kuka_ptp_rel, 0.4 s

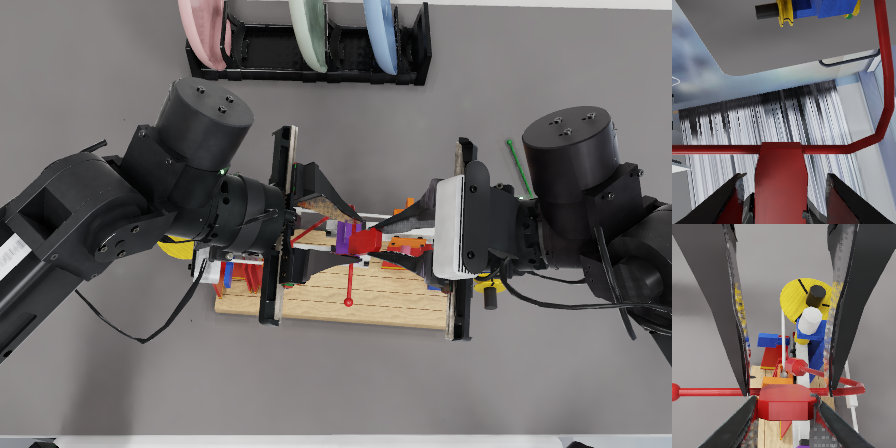R joints 32 69 87 -59 -38 -43, 213 -57 345, 17 81 -56, 98 -8 19, 21. L joints -44 83 95 -53 34 -139, 217 -28 341, 7 -82 -56, 98 -5 19, 32. Camera -5 9 853, 42 -4 -91, 0 -100 4

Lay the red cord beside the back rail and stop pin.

R: GRIP(0.0)
L: PTP_REL {A1 4.84, A2 -1.55, A3 5.08, A4 -8.70, A5 3.53, A6 3.96}
L: GRIP(31.9)
